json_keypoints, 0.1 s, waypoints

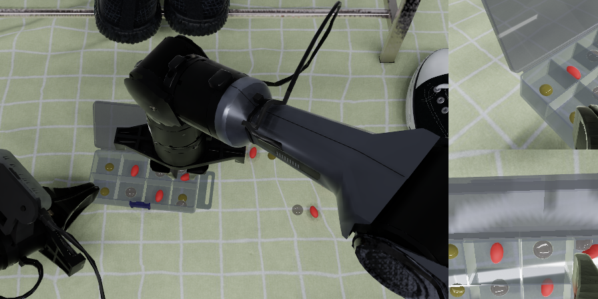R 304 28 33, 2 -1 -100, -12 -99 1, 15. L 270 145 31, 61 -65 -45, -72 -69 1, 0. Camera 12 -1 714, 42 -3 -91, -1 -100 2
{"right": {"points": [301.9, 29.8, 153.2, 306.3, 45.9, 33.1, 302.0, 10.9, 33.4]}, "left": {"points": [196.0, 222.1, 85.1, 262.3, 137.6, 30.6, 276.8, 151.4, 30.5]}}

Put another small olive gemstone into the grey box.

{"right": {"points": [302.7, 29.9, 159.4, 306.4, 45.7, 39.3, 302.4, 11.4, 39.6]}, "left": {"points": [197.5, 222.1, 81.6, 264.3, 139.6, 24.7, 278.5, 153.7, 24.5]}}
